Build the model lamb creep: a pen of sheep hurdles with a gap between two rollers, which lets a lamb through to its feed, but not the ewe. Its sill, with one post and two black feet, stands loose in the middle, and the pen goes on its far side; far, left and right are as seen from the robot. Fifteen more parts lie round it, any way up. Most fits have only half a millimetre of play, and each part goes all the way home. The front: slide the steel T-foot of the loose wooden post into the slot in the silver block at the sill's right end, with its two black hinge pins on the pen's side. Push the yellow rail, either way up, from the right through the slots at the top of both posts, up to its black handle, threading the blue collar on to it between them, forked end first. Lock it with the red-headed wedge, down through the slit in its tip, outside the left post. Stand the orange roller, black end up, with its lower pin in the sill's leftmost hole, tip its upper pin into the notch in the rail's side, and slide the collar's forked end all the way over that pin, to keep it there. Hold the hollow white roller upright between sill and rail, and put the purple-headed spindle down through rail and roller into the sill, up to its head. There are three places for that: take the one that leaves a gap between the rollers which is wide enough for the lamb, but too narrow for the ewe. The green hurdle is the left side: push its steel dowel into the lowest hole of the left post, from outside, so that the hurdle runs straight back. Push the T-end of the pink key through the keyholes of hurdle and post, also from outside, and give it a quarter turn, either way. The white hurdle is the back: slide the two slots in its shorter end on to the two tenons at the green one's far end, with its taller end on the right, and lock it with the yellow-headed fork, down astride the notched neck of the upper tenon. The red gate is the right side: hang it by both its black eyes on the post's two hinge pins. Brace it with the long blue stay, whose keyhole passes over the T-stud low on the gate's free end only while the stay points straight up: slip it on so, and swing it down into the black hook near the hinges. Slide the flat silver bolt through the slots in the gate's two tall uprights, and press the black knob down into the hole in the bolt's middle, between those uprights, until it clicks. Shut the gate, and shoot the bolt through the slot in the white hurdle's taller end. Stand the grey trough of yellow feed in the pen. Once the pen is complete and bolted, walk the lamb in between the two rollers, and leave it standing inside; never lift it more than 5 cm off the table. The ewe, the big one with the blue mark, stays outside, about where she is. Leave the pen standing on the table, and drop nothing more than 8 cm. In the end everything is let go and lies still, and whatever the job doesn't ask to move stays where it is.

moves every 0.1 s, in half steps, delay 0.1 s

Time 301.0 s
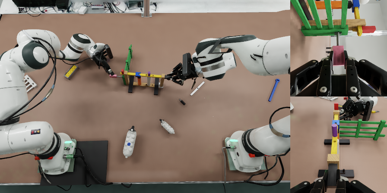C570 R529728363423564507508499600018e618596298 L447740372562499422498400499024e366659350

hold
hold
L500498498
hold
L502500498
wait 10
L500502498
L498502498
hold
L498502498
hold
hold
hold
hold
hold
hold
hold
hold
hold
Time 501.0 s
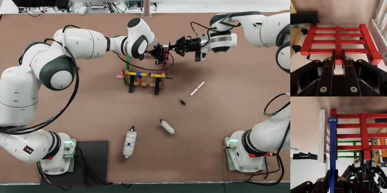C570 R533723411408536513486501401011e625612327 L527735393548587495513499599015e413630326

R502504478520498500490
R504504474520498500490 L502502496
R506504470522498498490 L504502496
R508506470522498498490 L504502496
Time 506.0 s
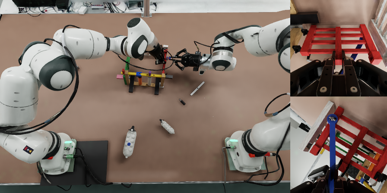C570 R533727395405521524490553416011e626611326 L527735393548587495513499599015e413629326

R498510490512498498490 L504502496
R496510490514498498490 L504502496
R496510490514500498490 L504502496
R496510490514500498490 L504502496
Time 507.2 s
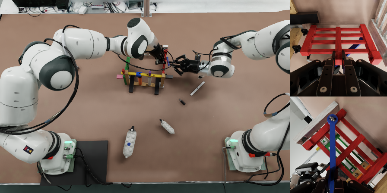C570 R532732389406519528494572431011e625612327 L527735393548587495513499599015e413629326

R488516490518504496490 L504502496
R488514492516504496490 L504502496
R488514494516504498490 L504502496
R488512494514504498490 L504502496
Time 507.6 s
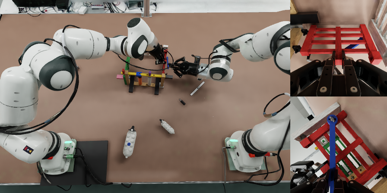C570 R532734387407519531496579439011e624613328 L527735393548587495513499599015e413629326

R488510496512504498490 L504502496
R488506498508504498490 L504502496
R490504500 L504502496
R490502502 L504502496
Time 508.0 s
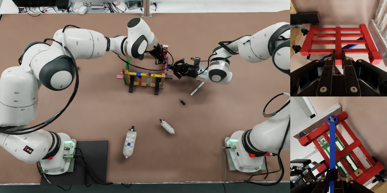C570 R531736386408519533496583444011e623614328 L527735393548587495513499599015e413629326

R490500502 L504502496
R490500502 L504502496
R490500502502502502490 L504502496
R490502502 L504502496
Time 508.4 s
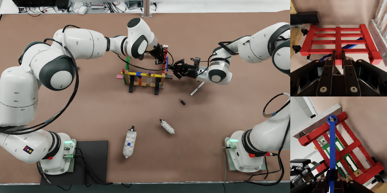C570 R531736386408519534496583445011e623614328 L527735393548587495513499599015e413629326

R492502502 L504502496
R492500502 L504502496
R492500502 L504502496
R492502502502498500490 L504502496
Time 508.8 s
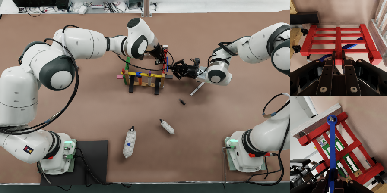C570 R531736386408518535496584446011e623614328 L527735393548587495513499599015e413629326

R492502502 L504502496
R492502502 L504502496
R492502502 L504502496
R492502502 L504502496
R494502502502498500490 L504502496
R494502500 L504502496
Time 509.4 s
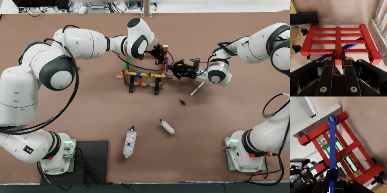C570 R531737386408518535496584446011e622614329 L527735393548587495513499599015e413629326

R496502500 L504502496
R498502500502500500490 L504502496
L504502496
L504502496
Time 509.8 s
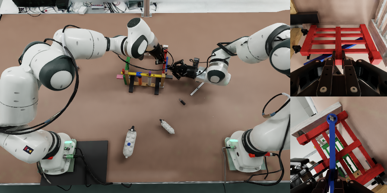C570 R530737386408518534496585447011e622615329 L527735393548587495513499599015e413629326

R502502500502500500490 L504502496
L504502496
L504502496
L504502496
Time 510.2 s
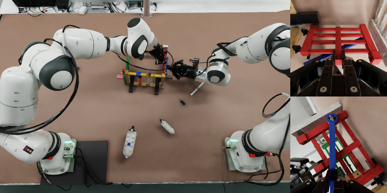C570 R530737386408517534496585448011e622615329 L527735393548587495513499599015e413629326

L504502496
L504502496
L504502496
L504502496
L504502496
L504502496
L504502496
L504502496
L504502496
L504502496
L504502496
L504502496
R502502500502500500490 L504502496
L504502496
L504502496
L504502496
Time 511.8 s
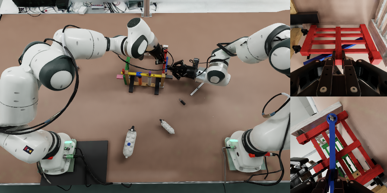C570 R530737386408517534497586448011e622615330 L527735393548587495513499599015e413629326

R502502500502500500490 L504502496
L504502496
L504502496
R502502500502500500490 L504502496
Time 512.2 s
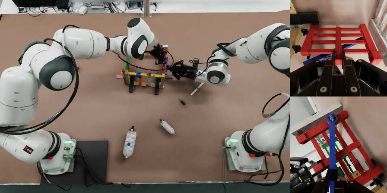C570 R530737386408517534497586449011e622616330 L527735393548587495513499599015e413629326

L504502496
R502502500 L504502496
R502502500502500500490 L504502496
L504502496
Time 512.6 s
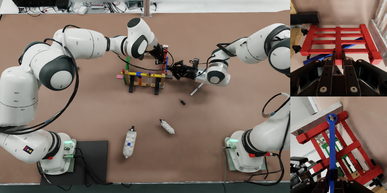C570 R530738385408517534497586450011e622616330 L527735393548587495513499599015e413629326

R502502498 L504502496
R502502498502500500490 L504502496
L504502496
L504502496
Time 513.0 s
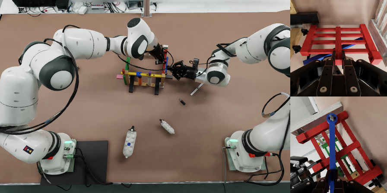C570 R530738385408516534497587451011e622616330 L527735393548587495513499599015e413629326

R502502500502500500490 L504502496
R502502498 L504502496
L504502496
R502502498502500500490 L504502496
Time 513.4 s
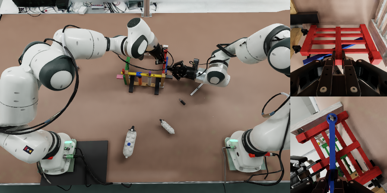C570 R530738385407516534497587452011e622616331 L527735393548587495513499599015e413629326

L504502496
R502502498 L504502496
R502502498502500498490 L504502496
L504502496
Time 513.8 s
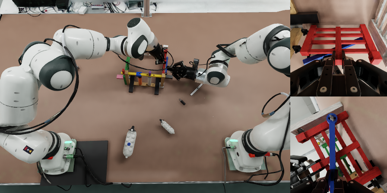C570 R530738385407516535497588452011e622617331 L527735393548587495513499599015e413629326

R502502498 L504502496
R500502498502500500490 L504502496
R500502498 L504502496
R500504498504500500490 L504502496
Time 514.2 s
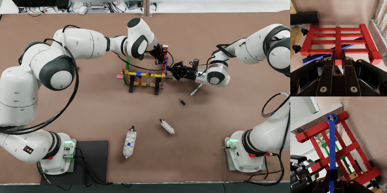C570 R530739385407516534498588453011e622617331 L527735393548587495513499599015e413629326

R500504498 L504502496
R500506498506500500490 L504502496
R500506498 L504502496
R500506498506500498490 L504502496
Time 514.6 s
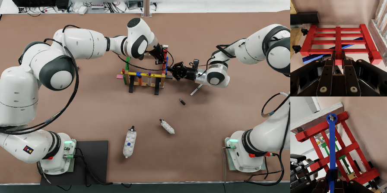C570 R530739385407515535498589455011e622617331 L527735393548587495513499599015e413629326

R500506498506500498490 L504502496
R500506498 L504502496
R500504498 L504502496
L504502496
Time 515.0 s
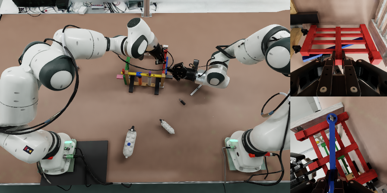C570 R530740384407515535499591458011e621618332 L527735393548587495513499599015e413629326

L504502496
L504502496
L504502496
L504502496
L504502496
L504502496
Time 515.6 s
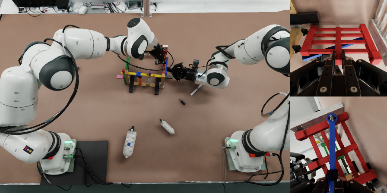C570 R530740384407515535499591459011e621618332 L527735393548587495513499599015e413629326

L504502496
L504502496
L504502496
L504502496
L504502496
R500500500500500500514 L504502496
R500500500500500500512 L504502496
R500500500500500500512 L504502496
